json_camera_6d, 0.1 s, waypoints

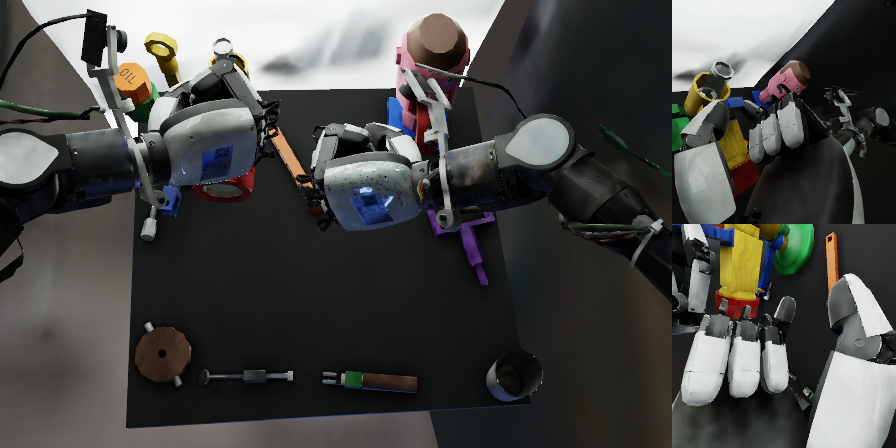R 12 -88 784, -15 -13 98, 91 -40 9, 42, tips 41 100 62, 44 33 69, 24 70 -1, 38 69 -17, 50 68 -32. L -124 -147 742, 1 -47 88, 100 3 1, 16, tips 23 -88 74, 22 -44 75, 20 -72 15, 37 -71 4, 53 -69 -8. Camera 854, 0 -37 -93
{"right": {"position": [0.012, -0.088, 0.784], "rotation": [-0.386, -0.906, -0.175, 0.911, -0.404, 0.085], "gripper": 0.042, "thumb": [0.041, 0.100, 0.062], "index": [0.044, 0.033, 0.069], "middle": [0.024, 0.070, -0.001], "ring": [0.038, 0.069, -0.017], "little": [0.050, 0.068, -0.032]}, "left": {"position": [-0.124, -0.147, 0.742], "rotation": [0.032, -0.880, -0.473, 0.999, 0.032, 0.008], "gripper": 0.016, "thumb": [0.023, -0.088, 0.074], "index": [0.022, -0.044, 0.075], "middle": [0.020, -0.072, 0.015], "ring": [0.037, -0.071, 0.004], "little": [0.053, -0.069, -0.008]}}

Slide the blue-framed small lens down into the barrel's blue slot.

{"right": {"position": [0.012, -0.088, 0.784], "rotation": [-0.381, -0.908, -0.172, 0.913, -0.399, 0.081], "gripper": 0.040, "thumb": [0.041, 0.100, 0.063], "index": [0.044, 0.032, 0.069], "middle": [0.024, 0.070, -0.001], "ring": [0.038, 0.069, -0.017], "little": [0.050, 0.068, -0.032]}, "left": {"position": [-0.124, -0.143, 0.749], "rotation": [0.032, -0.879, -0.475, 0.999, 0.036, 0.001], "gripper": 0.000, "thumb": [0.023, -0.088, 0.074], "index": [0.022, -0.044, 0.075], "middle": [0.020, -0.072, 0.015], "ring": [0.037, -0.071, 0.004], "little": [0.053, -0.069, -0.008]}}
